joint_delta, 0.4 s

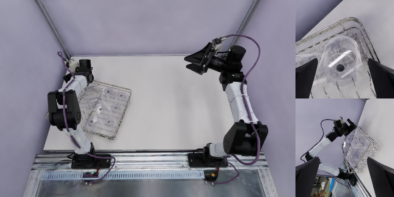R joints -7 81 72 -2 -63 56, 363 -181 370, 55 83 -7, 31 -29 -91, 90. L joints 3 106 73 -20 -42 -27, 429 428 113, 42 69 -59, 75 -63 -20, 90. Camera -177 5 960, 51 0 -86, -1 -100 -1

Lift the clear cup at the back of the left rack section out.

L500500500500500500460
